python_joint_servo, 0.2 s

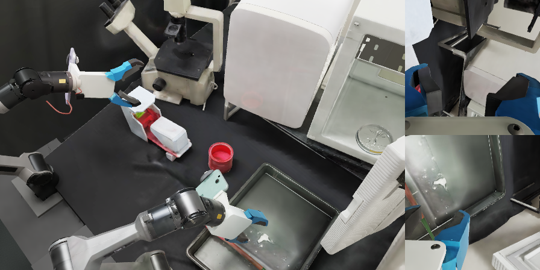R joints -24 49 -50 4 61 35, 230 -385 174, 55 -23 -80, 77 -21 60, 55. L joints -16 56 -61 -3 40 36, 348 123 278, 86 -31 -41, 46 11 88, 110. Camera -164 -541 1124, 46 38 -80, 64 -77 0
right.servo_j([-0.417, 0.861, -0.880, 0.071, 1.068, 0.618])
right.gripper.move(0.055)
left.servo_j([-0.274, 0.985, -1.058, -0.057, 0.693, 0.625])
left.gripper.move(0.110)

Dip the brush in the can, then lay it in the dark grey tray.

right.servo_j([-0.479, 0.934, -0.903, 0.040, 1.158, 0.449])
left.servo_j([-0.286, 1.008, -1.098, -0.072, 0.800, 0.447])
